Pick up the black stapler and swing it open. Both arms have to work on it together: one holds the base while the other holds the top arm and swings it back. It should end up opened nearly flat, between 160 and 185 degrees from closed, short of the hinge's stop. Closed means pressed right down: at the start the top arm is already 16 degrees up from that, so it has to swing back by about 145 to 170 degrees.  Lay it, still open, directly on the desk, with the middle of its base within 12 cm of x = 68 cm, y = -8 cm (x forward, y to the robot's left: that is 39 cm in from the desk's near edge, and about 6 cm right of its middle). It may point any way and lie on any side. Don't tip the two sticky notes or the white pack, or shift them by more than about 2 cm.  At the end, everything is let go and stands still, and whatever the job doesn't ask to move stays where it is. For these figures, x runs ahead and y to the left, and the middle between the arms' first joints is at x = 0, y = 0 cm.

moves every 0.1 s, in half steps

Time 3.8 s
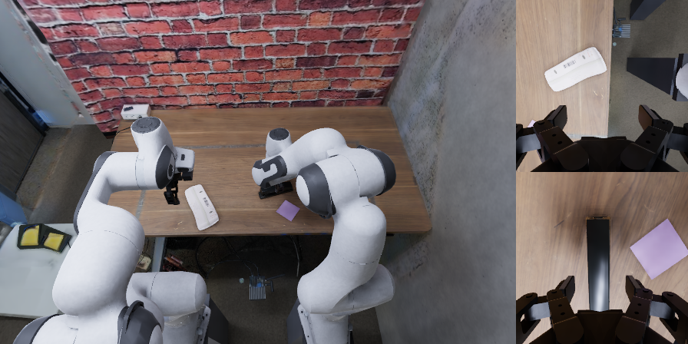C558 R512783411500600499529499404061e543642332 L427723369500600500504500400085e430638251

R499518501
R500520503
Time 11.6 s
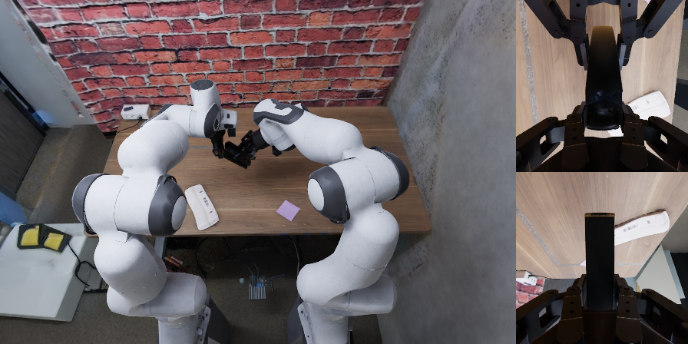C558 R472740423424565497502498400030e549639327 L457738423508600499501499400036e432635313

R547456503498506531490 L510504507498504468490
R554452507500506535490 L514506511498506465490
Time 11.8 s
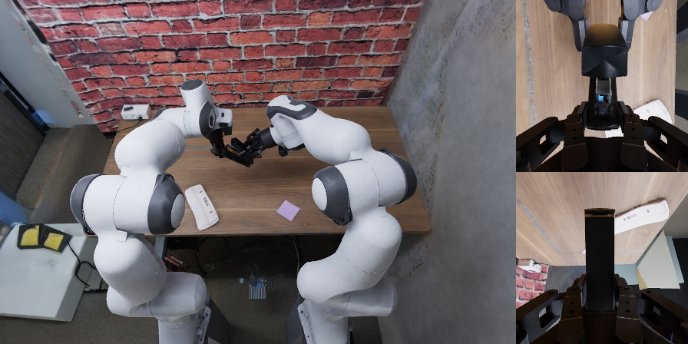C558 R477735423416555499500498400030e551638325 L459739423520598498500498400036e431635314

R556452511500508535490 L519506515496506463490
R533472506499506521490 L510506510497504480490
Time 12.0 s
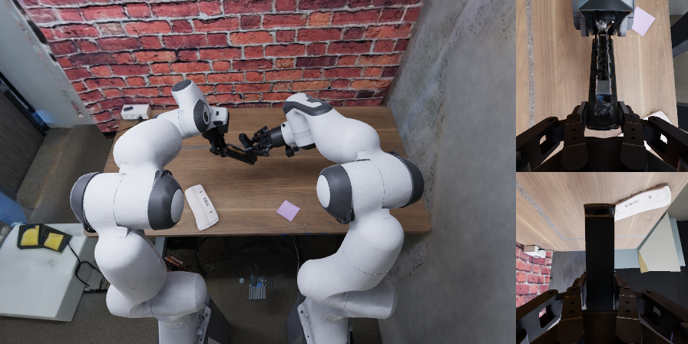C558 R483731424410545501498497400030e554638325 L461739425531595496497497400036e430636316

R531472508501506520490 L512506511498504479490
R541464511502506527490 L516506515496504472490
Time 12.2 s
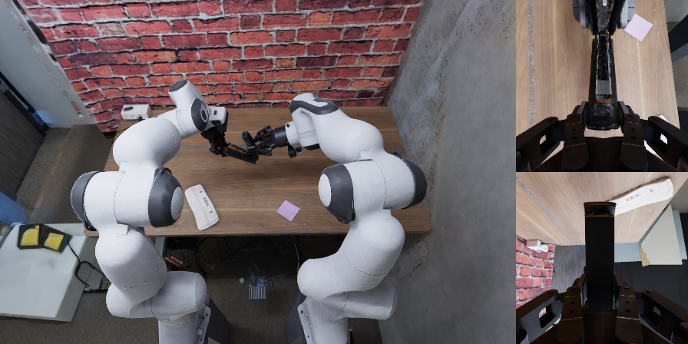C558 R485728425408538502496497400030e555638325 L462739425538592495496497400036e429636318

R537468510501504523490 L517506514496504475490
R539474512501504523490 L520508516496504477490
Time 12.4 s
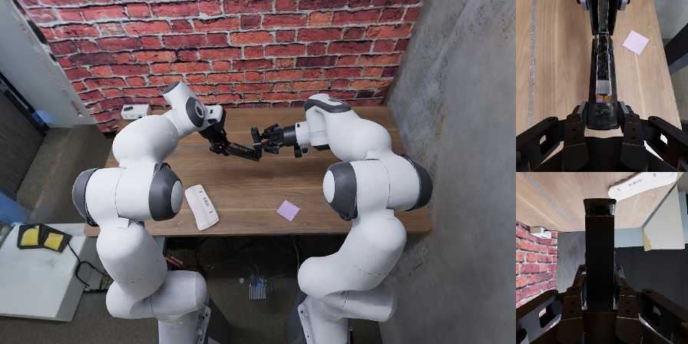C558 R490725426405530504494496400030e558638325 L464740427546588493494496400036e428638321

R537468513504506525490 L520506519498504473490
R554452515504508539490 L530508523495506462490
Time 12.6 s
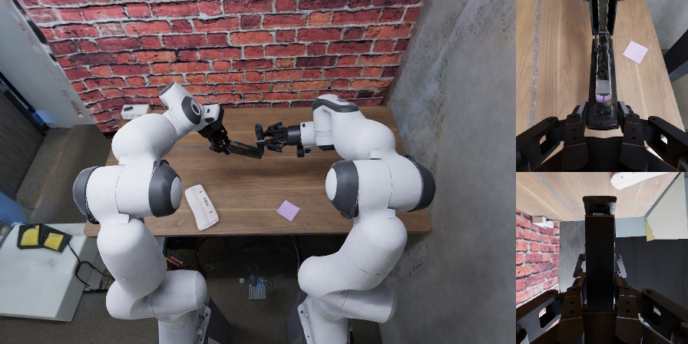C558 R495721427402519507492496400030e560639326 L466739429556582492492496400036e427640324

R556460517505508538490 L533514526496506463490
R546462516507508537490 L529510525495504465490
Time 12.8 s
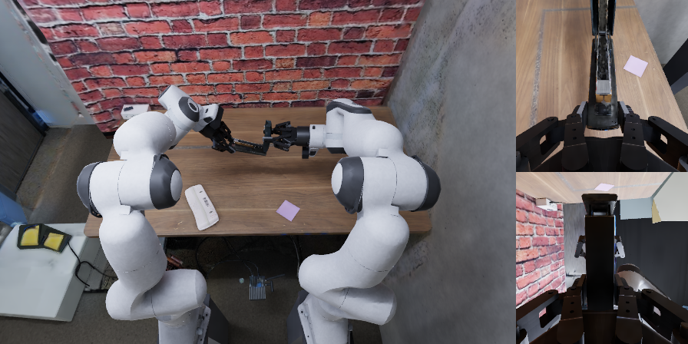C558 R501718428401505510490496401030e563640328 L470740431567574489489496401036e425643330

R540456516507508537490 L526506522496504463490
R539462514508508535490 L529508525496506463490
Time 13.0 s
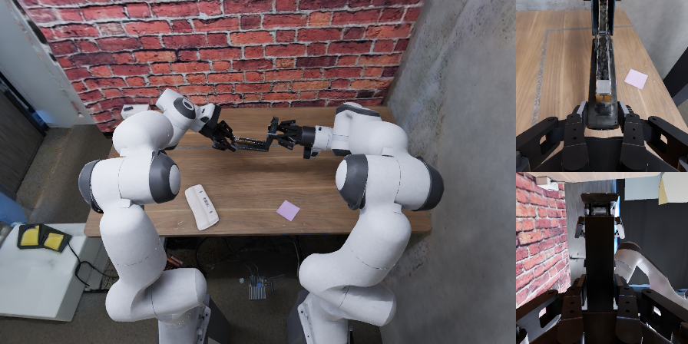C558 R505713429401492513487497401030e566642330 L472740433576564487486496401036e423646335

R534468513508508532490 L529510522496506466490
R519478509506504520490 L516508515497504480490
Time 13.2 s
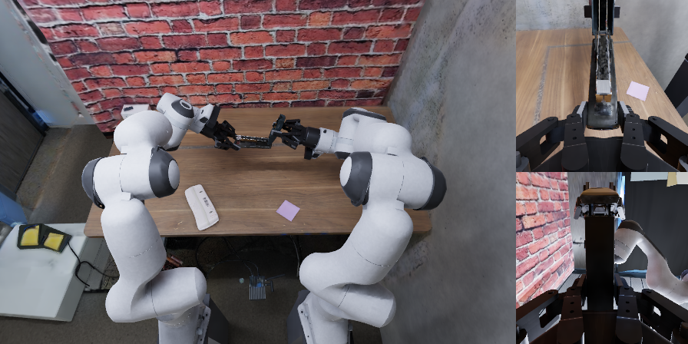C558 R509711430403481516485498401030e569643332 L475741435582555485484497401036e421650339

R513478507506504520490 L512506511497502480490
R514472505508504524490 L514502511496502477490
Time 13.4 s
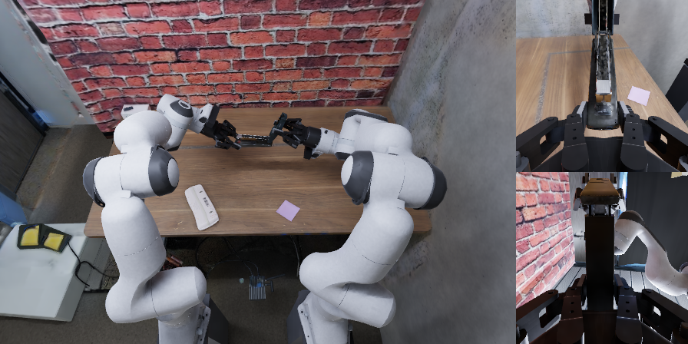C558 R510709431405474516484499401030e570644333 L476741436585549484483497401036e420652341

R517478505508504524490 L514508511495504476490
R511488505508504521490 L512512511495504479490
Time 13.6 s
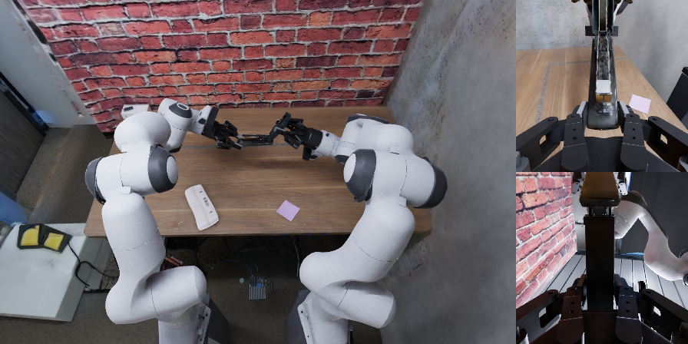C558 R512708431407466517482499402030e572646335 L478742437589542482481498402036e418656345

R509478503509504522490 L510502510496502477490
R506478500511504524490 L509504505496502477490
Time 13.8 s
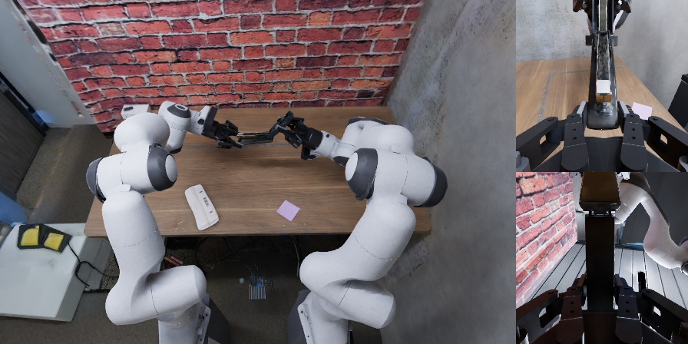C558 R512706431411458517481500402030e573648336 L479741438592534481480499402036e416659347

R503490500506502514490 L506508503497502486490
R501486499506504517490 L506504505497502483490
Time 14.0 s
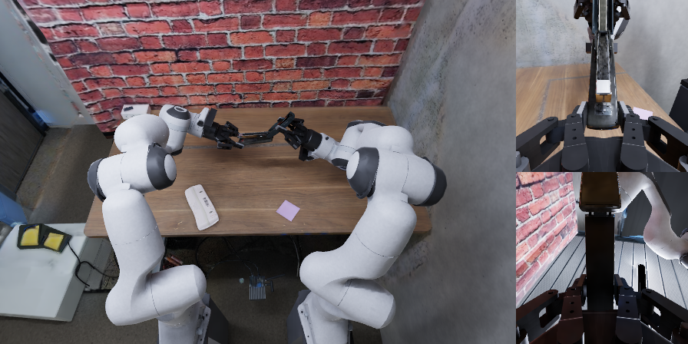C558 R513705431413453517480501402030e574649338 L479741438594529480479499402036e415662349

R499480499511504524490 L506500505498504476490
R497486497511504524490 L503506503495504476490
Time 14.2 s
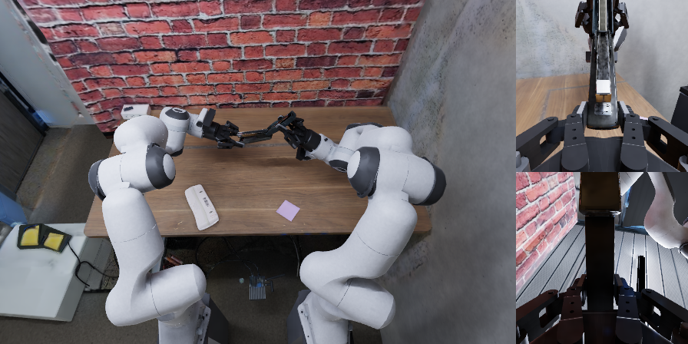C558 R513703430418445517478502402030e575651340 L480741439596520478478500403036e413665351

R497498500506502511490 L500512503497502489490
R501492501
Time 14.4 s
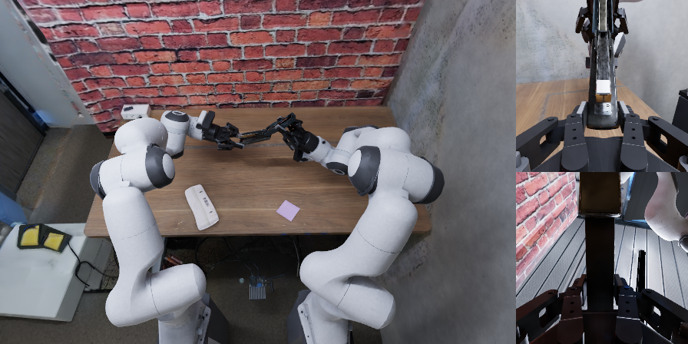C558 R512704430420443517478503403030e576653341 L480742439596517477477501403036e412668353

R501490501
R500496503 L501504499
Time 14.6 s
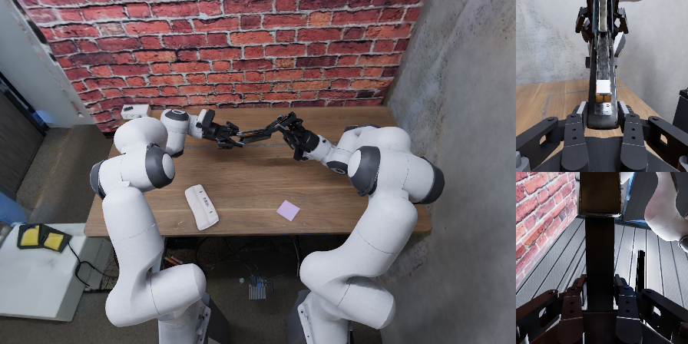C558 R513703430420443517478503403030e576652341 L480741439596517477477501403036e412667352

L500508497
L500506500
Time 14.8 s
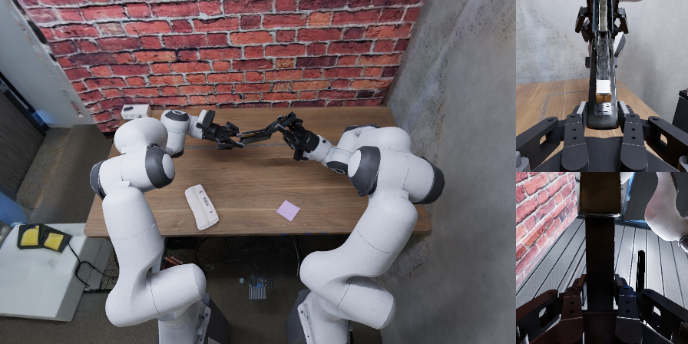C558 R512703430420443517478503403030e576652341 L480741439596517477477501403036e412667352

L500504500
hold
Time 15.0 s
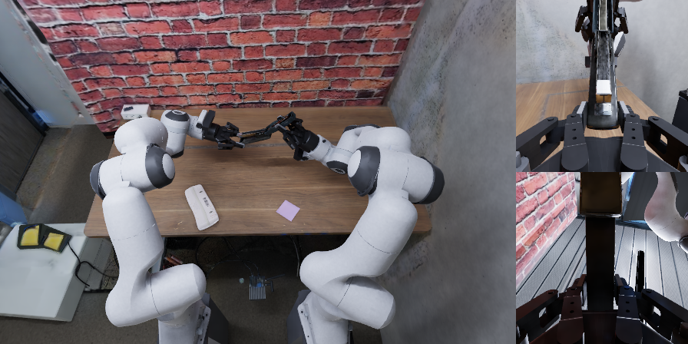C558 R512703431420443516478503403030e576652341 L480741439596517477477500403036e412667352

hold
hold
R501498501500500500524
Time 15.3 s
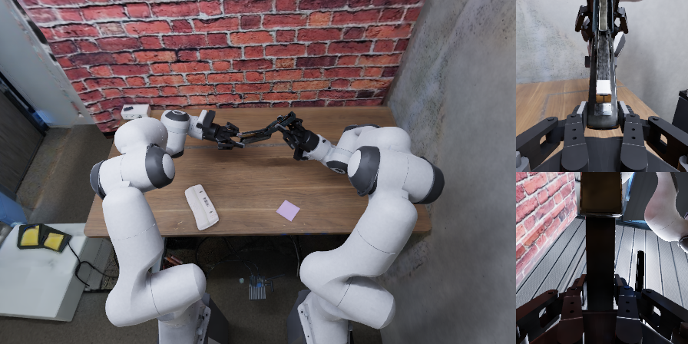C558 R512703431420443516478503403030e576652341 L480741439596517477477500403036e412667353

R503498500500500500524
R503498500500500500524
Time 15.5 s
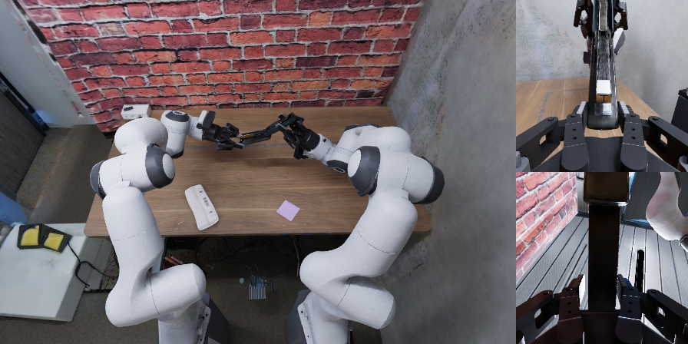C558 R513702431420442516477505403038e576652341 L480743439596518477477499403036e412668353

R496508496496498499516 L501494501
R494508495496500499508 L501490501
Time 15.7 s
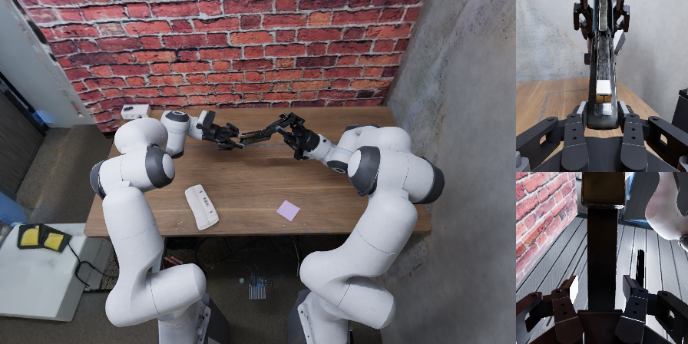C558 R513703431420442516478503403054e576652341 L480742439596517477477500403036e412668353

R496504499 L500494500
hold
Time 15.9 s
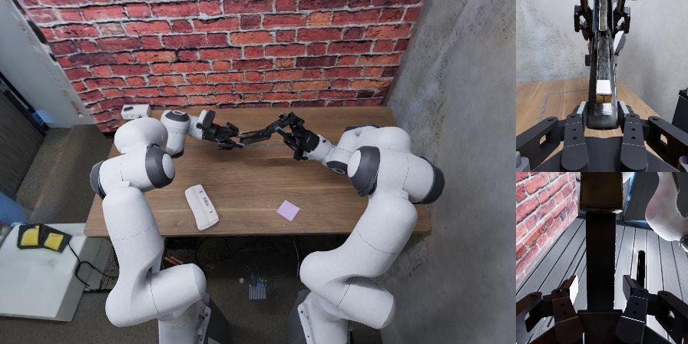C558 R513703431420443517477503403054e576652341 L480742439596517477477500403036e412668353

hold
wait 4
R528508493500500494500
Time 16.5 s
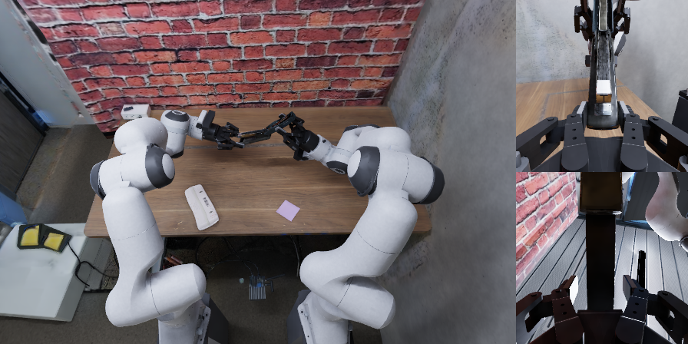C558 R513703431419443517477503403054e576652340 L480742439596517477477500403036e412668353

R556518487498500487500
R573522484497498483500
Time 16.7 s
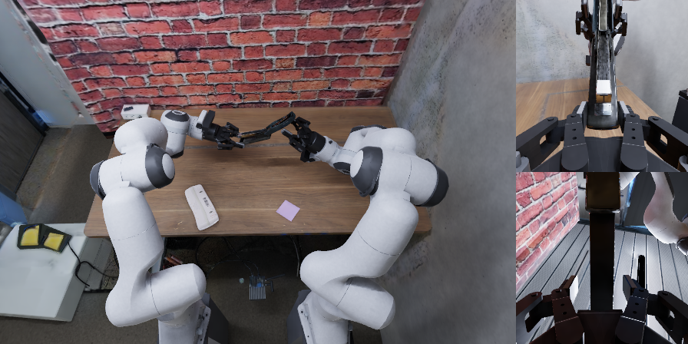C558 R518705430417446518477503403054e577651339 L480742439596517477477500403036e412668353

R567514481498498484500 L503518503502500504490
R556510479498498484500 L506538505502500510490
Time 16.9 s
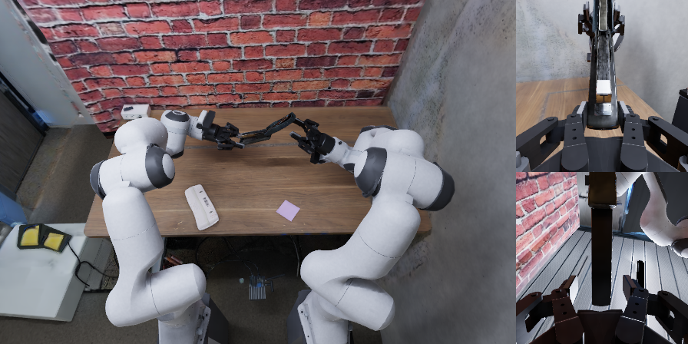C558 R527707428414453518478503403054e579650337 L480744439596519478477500403036e412668353

R559508478497498486500 L510550507503500511490
R564502473497500483500 L514546511505500515490
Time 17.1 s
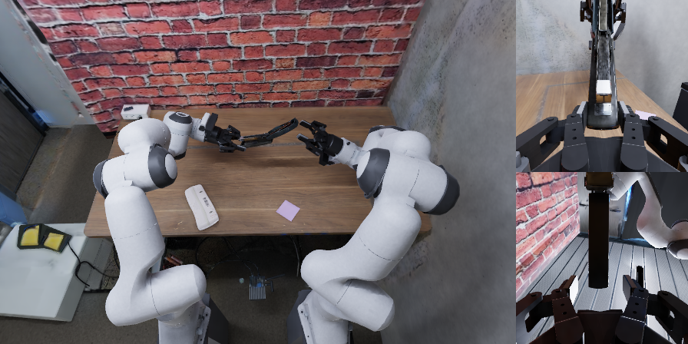C558 R533708426411458519478503403054e580648334 L481749440595523478477500403036e414669354

R561498470497500483500 L513544515505500521490
R557494469497498483500 L513540515505500524490
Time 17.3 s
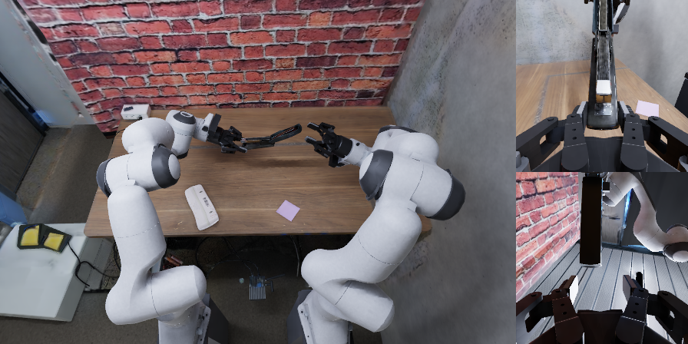C558 R540707423409464519478503403054e580646330 L482753441593531479478500403036e416669354

R547486459497498480500 L516540512505500524490
R538478448495498479500 L515542514505500524490
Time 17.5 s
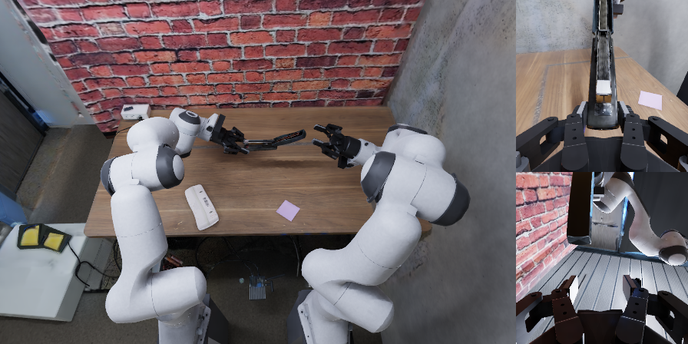C558 R545706419406471519479504402054e578643326 L484757442590539479478500403036e418669355

R532472445495500479500 L515538514506500522490
R516486471498500487500 L517544516508502527490
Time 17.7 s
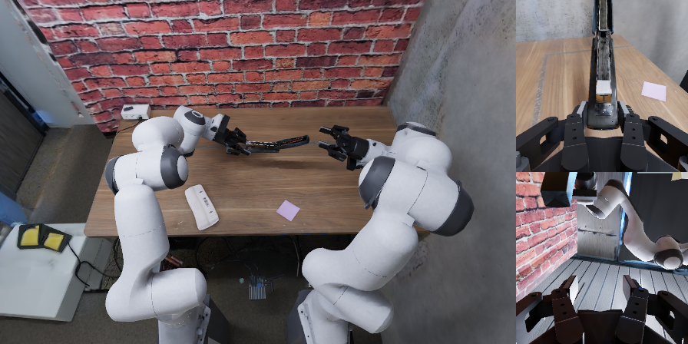C558 R548703414405478520479504402054e575639320 L486762444586547480477500403036e421669355

R501502493 L519554521508500532490
R494510503 L523562522507500534490
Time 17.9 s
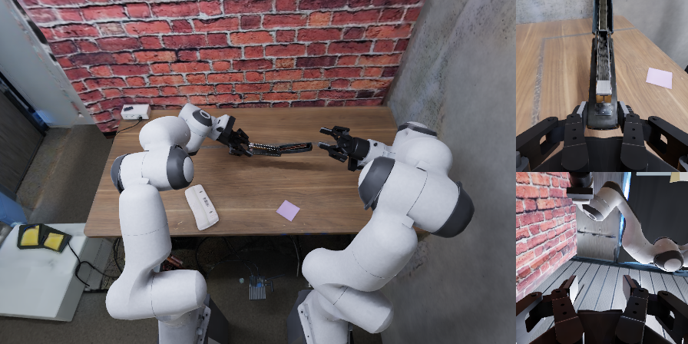C558 R548704413404478520479504402054e575639320 L488767445580557482477500403036e425669355

L525568523507500531490
R503494500 L512550517503500520490
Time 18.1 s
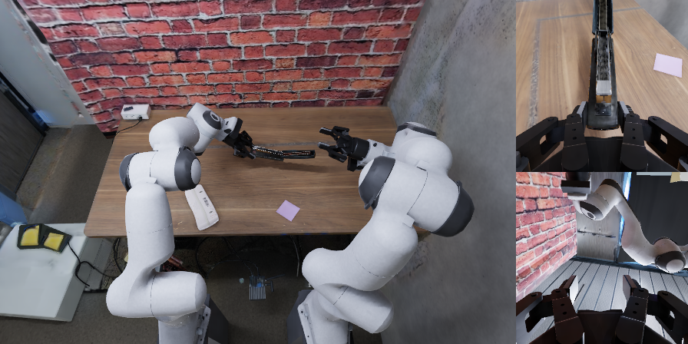C558 R548704414404478520479504402054e575639320 L490774447574565483477500403036e429671356

L508548515503500514490
L506556514503502514490
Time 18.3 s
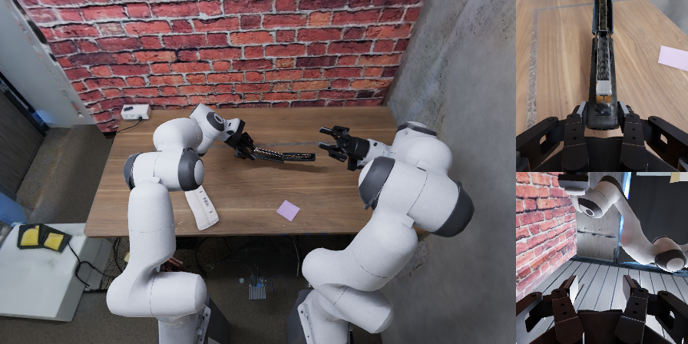C558 R548703413404478519479504402054e575639320 L490778448571569483477500403036e431673358

L515566517505500515490
L516558512503500508490
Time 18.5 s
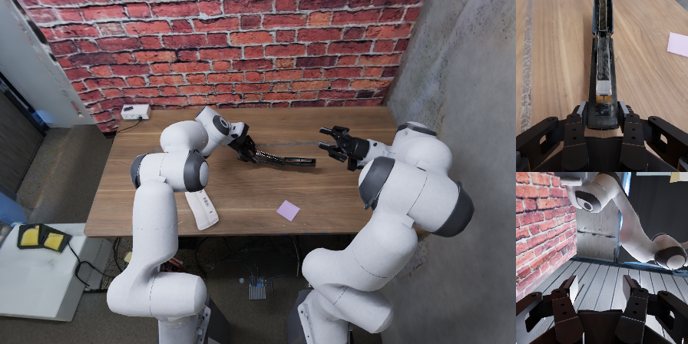C558 R548703413404478519479504402054e575639320 L493786449568572484477500403036e433677359

L503540508
L496532507
